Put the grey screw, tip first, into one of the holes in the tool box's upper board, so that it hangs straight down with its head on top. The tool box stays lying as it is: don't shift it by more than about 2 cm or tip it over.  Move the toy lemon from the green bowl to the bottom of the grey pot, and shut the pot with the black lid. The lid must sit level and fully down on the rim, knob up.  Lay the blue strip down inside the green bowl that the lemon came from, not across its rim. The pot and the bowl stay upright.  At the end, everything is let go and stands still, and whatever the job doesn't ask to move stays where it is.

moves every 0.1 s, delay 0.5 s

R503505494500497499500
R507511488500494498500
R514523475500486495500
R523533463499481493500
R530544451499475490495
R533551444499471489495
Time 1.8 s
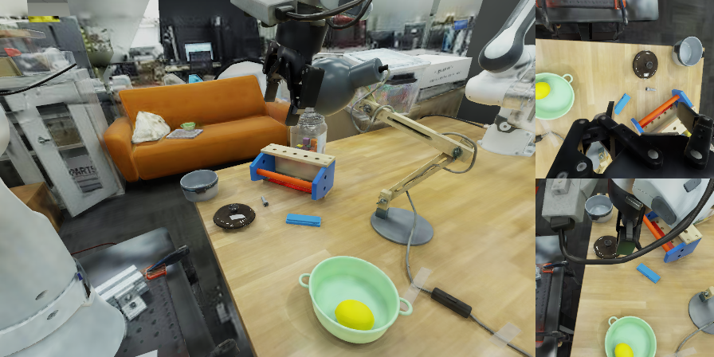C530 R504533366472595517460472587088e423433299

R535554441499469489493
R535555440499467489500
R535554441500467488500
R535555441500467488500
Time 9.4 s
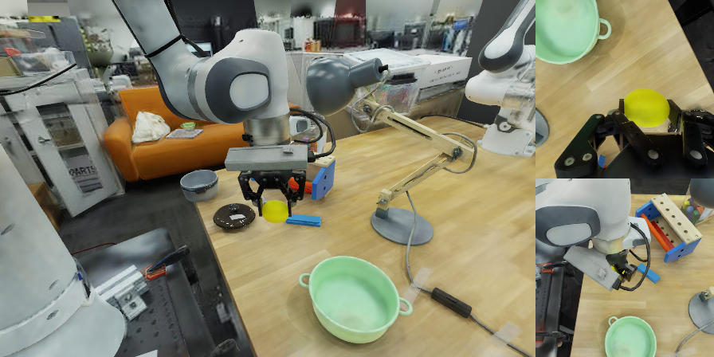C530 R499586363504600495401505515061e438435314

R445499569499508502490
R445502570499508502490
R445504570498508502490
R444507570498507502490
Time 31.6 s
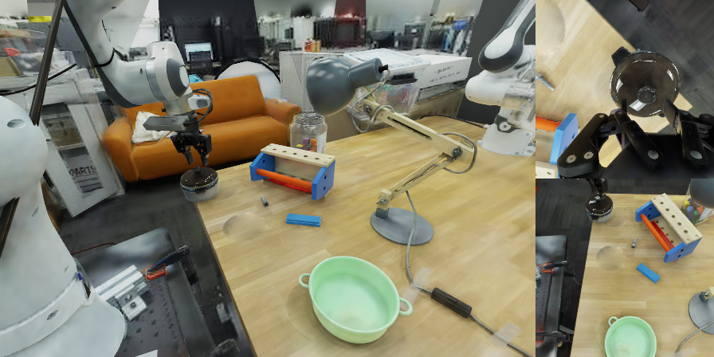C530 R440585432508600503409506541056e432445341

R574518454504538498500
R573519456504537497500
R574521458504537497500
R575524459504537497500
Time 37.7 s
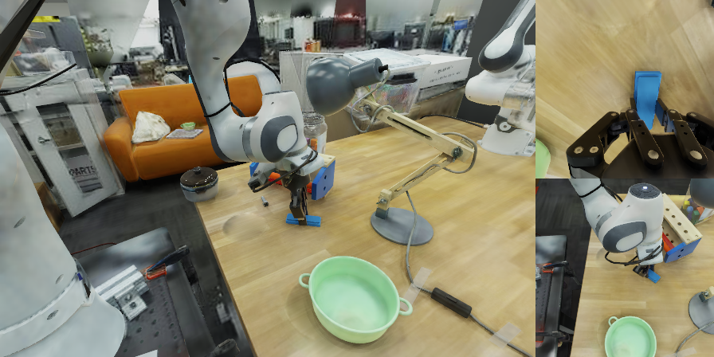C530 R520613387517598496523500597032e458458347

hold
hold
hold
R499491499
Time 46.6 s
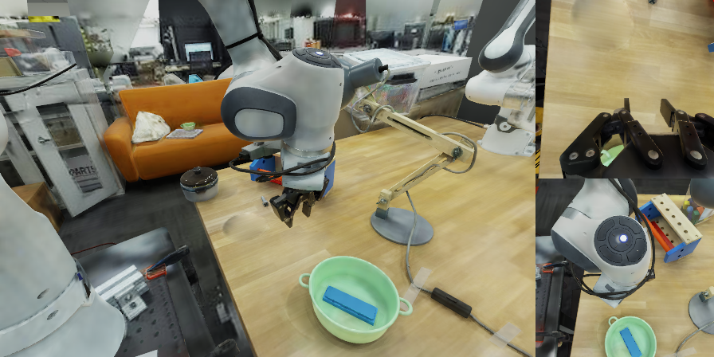C530 R511592366494597525584491553048e449440320

R487525553509508508500
R495525538506506505500
R502517524503503503500
R505509516
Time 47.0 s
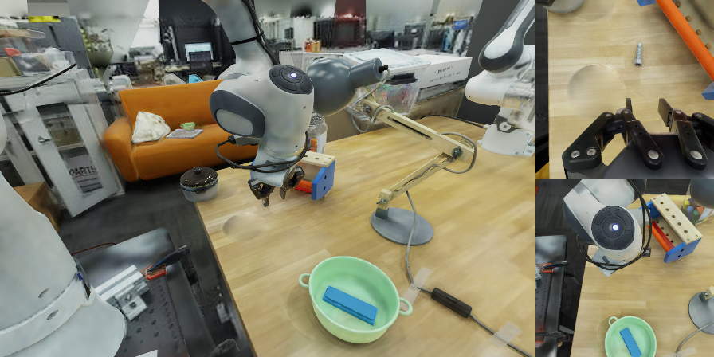C530 R498594390489590543594495535043e451443326

R506503512
R506499510
R505497509
R503498507
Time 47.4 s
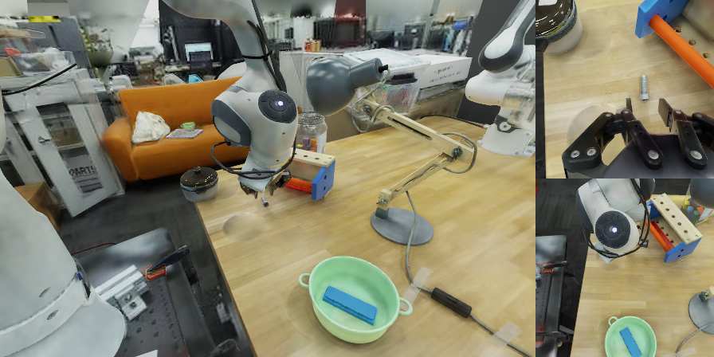C530 R492600404486585551596500527043e456448333

R501499504
R499501502
hold
hold
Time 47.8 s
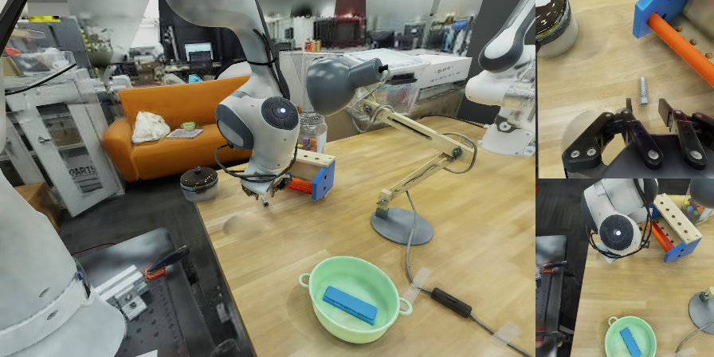C530 R493602406486584552597500526043e459450335

hold
hold
hold
hold
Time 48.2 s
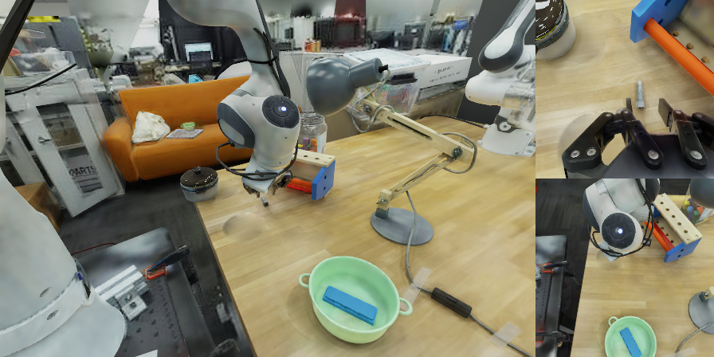C530 R493602408486584553596500526043e459451336

hold
hold
R500504502
R499509503
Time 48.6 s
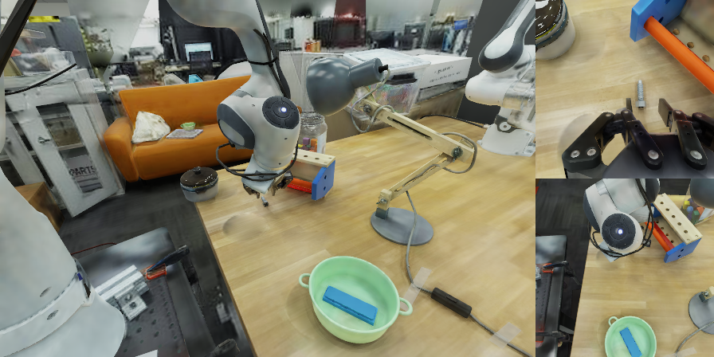C530 R493602407486584553597500526043e459451336

R499515505
R499518505
R500517504
R501516503
R502514503
R503513503
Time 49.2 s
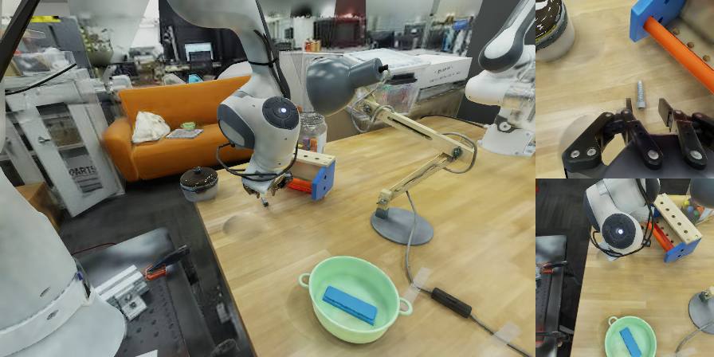C530 R493603408486584553597501525043e459451336

R503512503
R503511502
R503511502
R502509501500499497500
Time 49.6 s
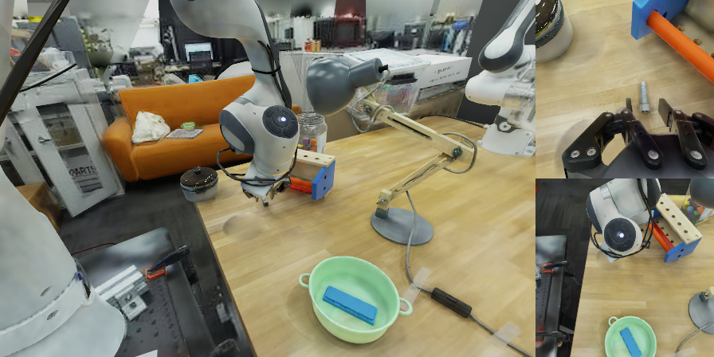C530 R492607409485584553597502524043e461454339

R503507500500499497500
R503505499499499497500
R503503498
R502502498
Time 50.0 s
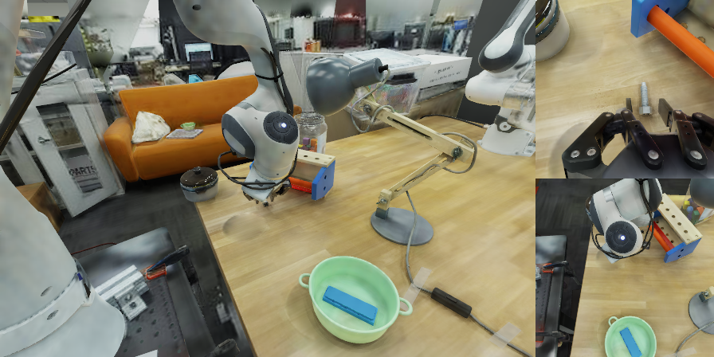C530 R492609410485583553597502524043e463456340

R502502498
R501502499
hold
hold
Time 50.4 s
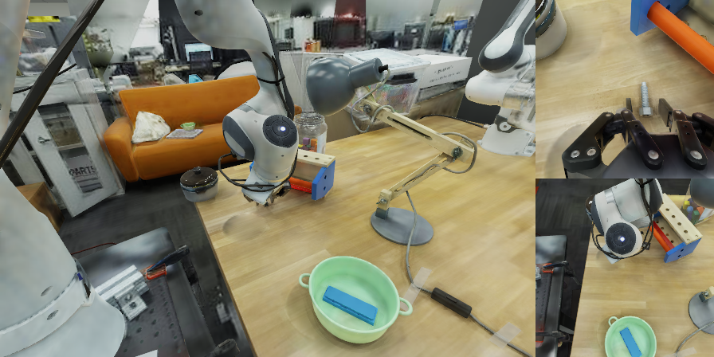C530 R492611411485583553597502524043e464457341

hold
hold
hold
hold
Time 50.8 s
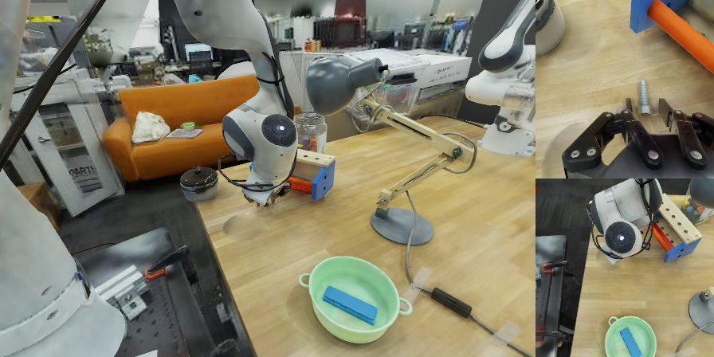C530 R492611410486584553597500525043e464458341

R500499500501500500460
R500499500501500500460
R500499500500500500460
R500499500500500501470
R500499500500500501480
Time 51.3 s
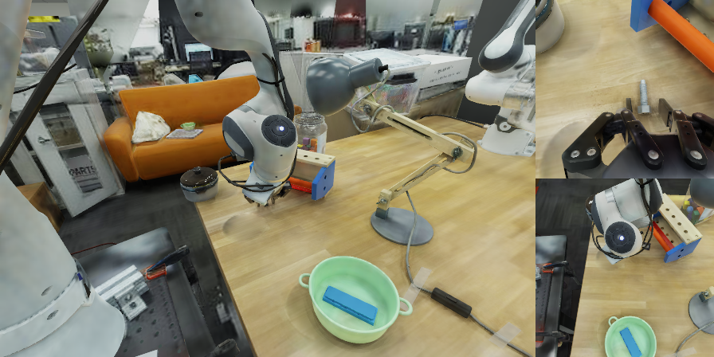C530 R492612410487584552597500525043e464458342

R500499499500500501481
R500499499500500501481
R500499499500500501481
hold
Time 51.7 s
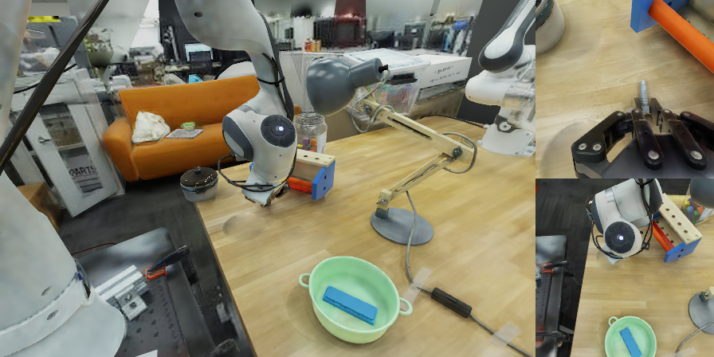C530 R492612411487584553597499525020e464458342

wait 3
R499492498
R500484495
R503473497500492492490
R504462500499485484490
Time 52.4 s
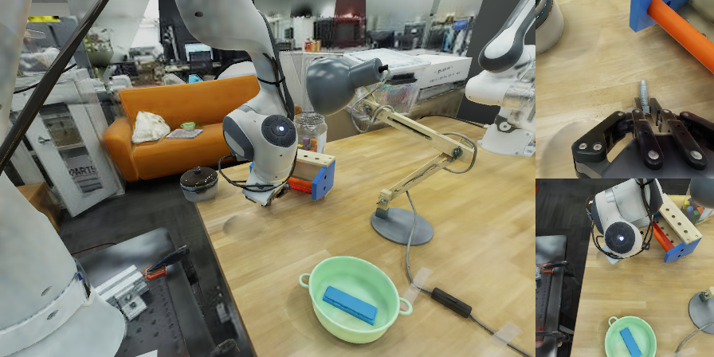C530 R493612410487584553597500525019e464458341

R504458503498479477490
R503458504497474472490
R501460505497472470490
R501464504496471470490
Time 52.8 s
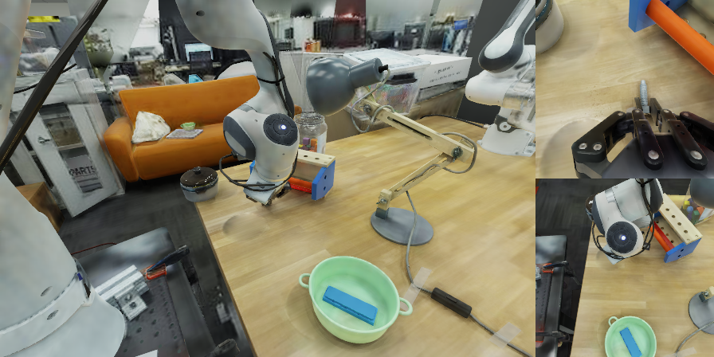C530 R493611410486584552597500526019e463457341

R503466504496471469490
R504467504496471469490
R504468505496471469490
R504468506497472470490
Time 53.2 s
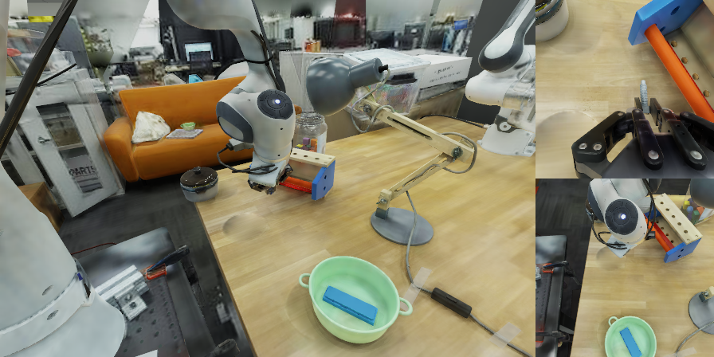C530 R497601414494586550588481543019e458452339

R505467509497472470490
R507467511497472469490
R508468513497472469490
R508468514496471468490
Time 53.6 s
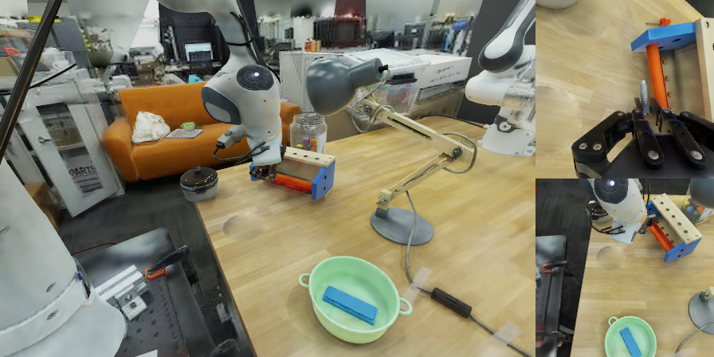C530 R498591417506588547563460566019e451448338

R507468516496471468490
R505468517496471469490
R503469519496471469490
R502470521497471470490
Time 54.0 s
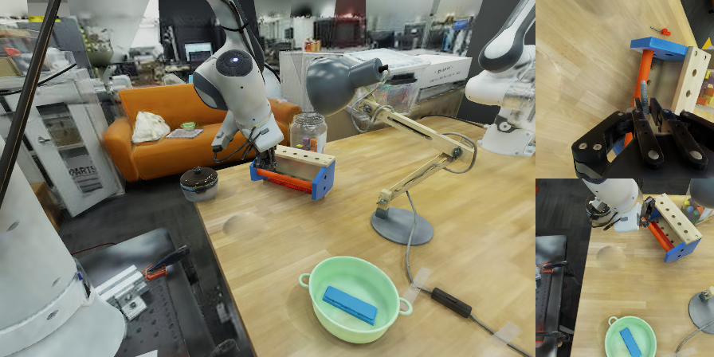C530 R499583420518585549529448580019e445446338

R501472522497470470490
R500473523497470470490
R498475525496470470490
R495477527496470471490
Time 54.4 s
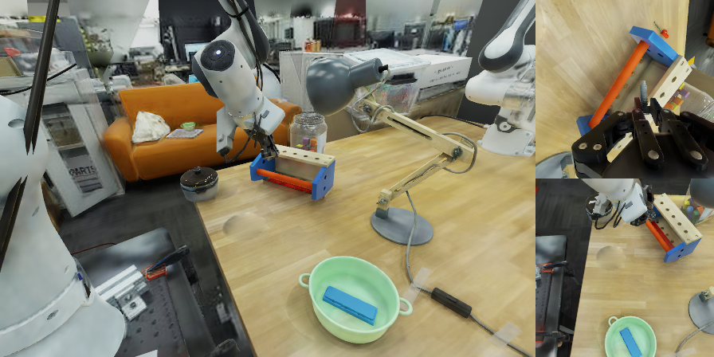C530 R502574425530579553484449585019e436445340

R492483531495470471490
R491489534495470471490
R496502539495472472490e474517528
R501513542495474473490e473527539
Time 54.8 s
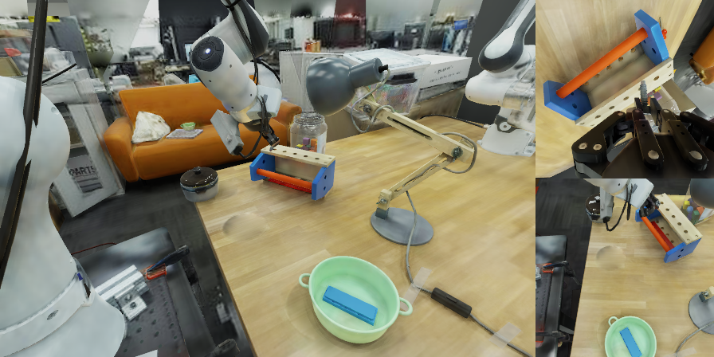C530 R502568430534573560450460577019e430444341

R508520536496482479490
R511524528496488485490
R512517519497493490490
R510507512498496492490
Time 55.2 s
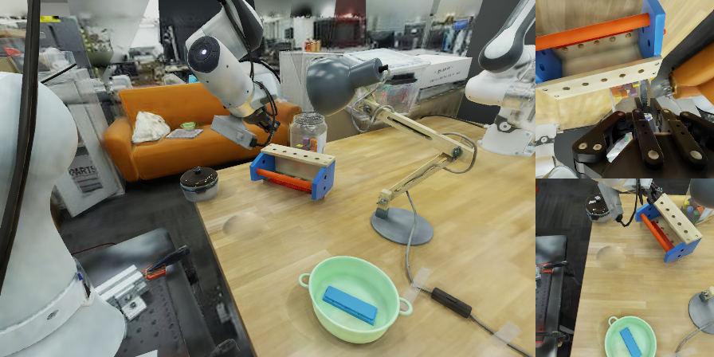C530 R499563440532565569419482555019e425445344

R508499508499497494490
R506494506500498495490
R505492505500498496490
R504493505500498496490
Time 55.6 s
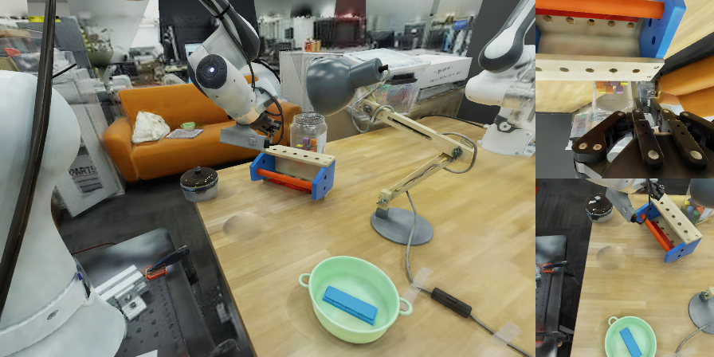C530 R500569447531563571410494544019e421450351

R502494504500498496490
R500497502
hold
hold
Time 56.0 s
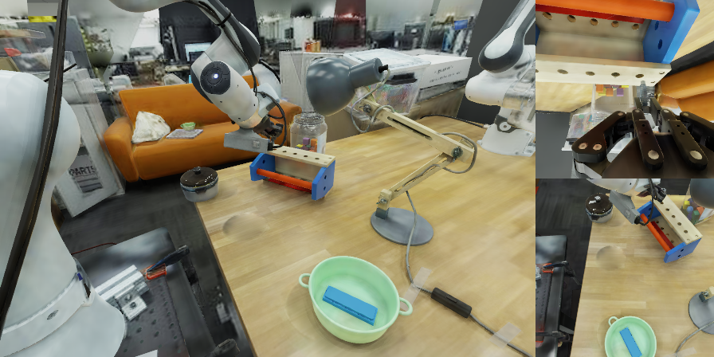C530 R501571449532563571410497543019e420453354

hold
hold
hold
hold
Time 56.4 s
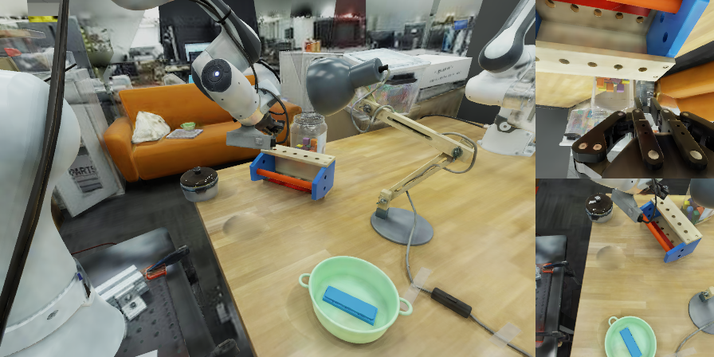C530 R502569450532562571409500541019e420453354

hold
hold
hold
R500503501
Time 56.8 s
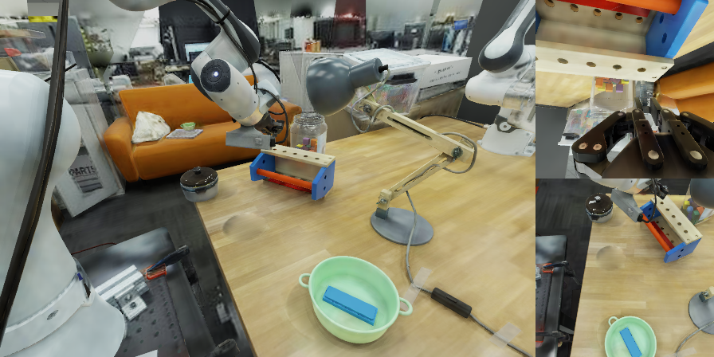C530 R502569450532562571409501541019e419453354

R500506501
R501507501
R501509501
R502510501
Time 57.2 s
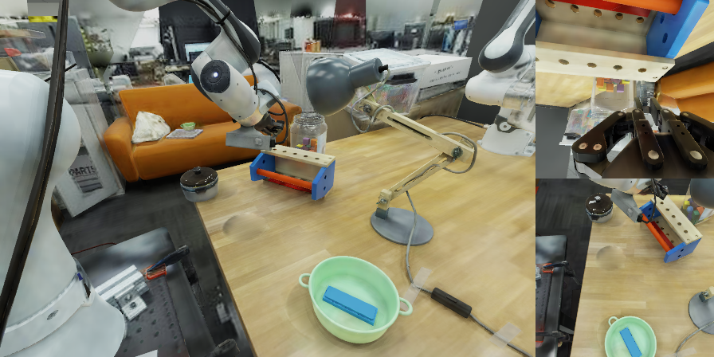C530 R502570450533562571409501541019e419454355

R502509501
R502508502
R503506502500500501490
R503504502
R503502502e498504504
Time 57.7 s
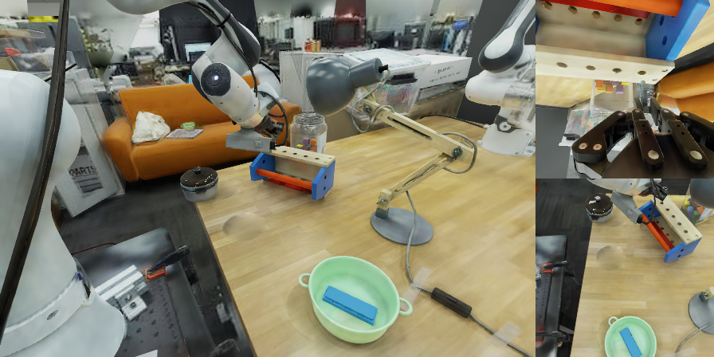C530 R502571450533562572409500541019e419454356

R503502502e498504504
R503501502
R501502501
R499501501
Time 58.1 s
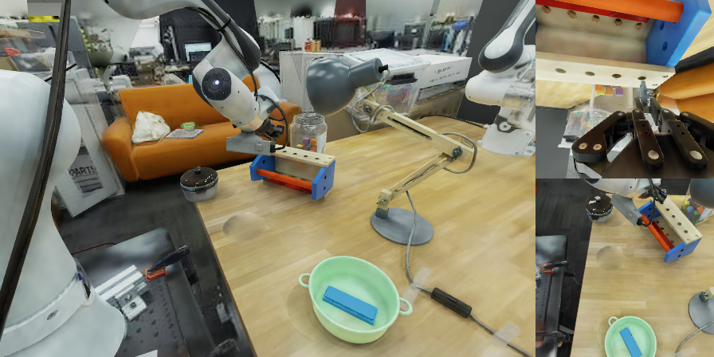C530 R502573450532562572409500541019e419456357

R499501501
hold
hold
hold
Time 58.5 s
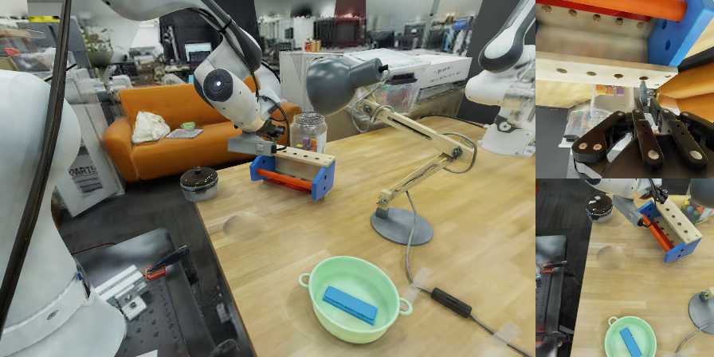C530 R503573450533561572409500541019e418456357

hold
hold
hold
R500503499
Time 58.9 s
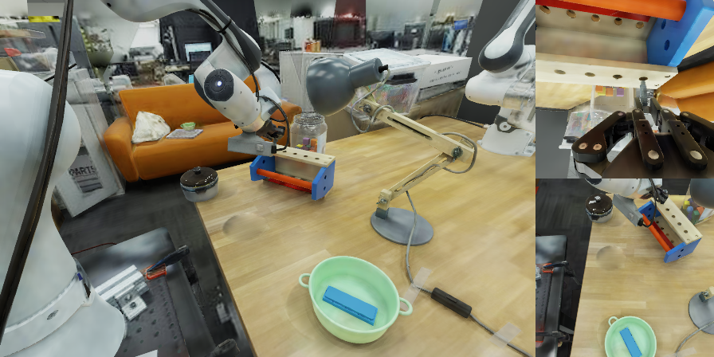C530 R503574451532562572409499541019e418457358

R500505500499500500490
R500508500
R500510501
R499512501
R499512502
R499512502
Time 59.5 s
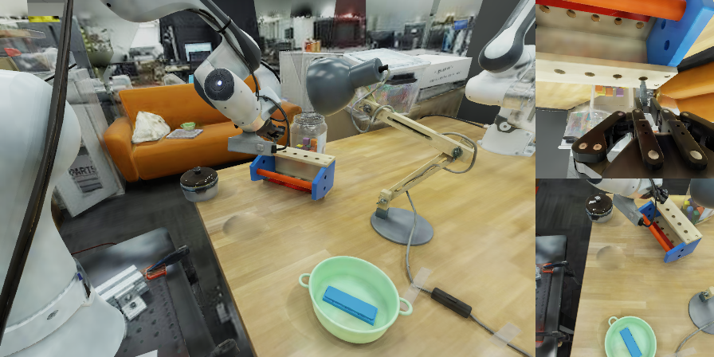C530 R503574451532562571409500541019e418457358

R499511502e493510508
R499510502e492510508
R500510502
R500507501
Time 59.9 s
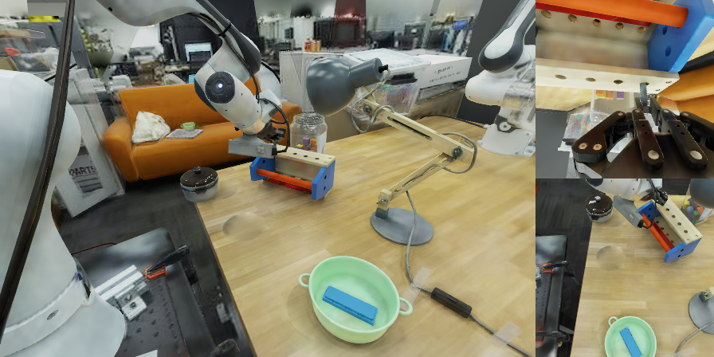C530 R503576450532563571409500541019e417458359

R501504501
R502501502
R502499502
R502499502
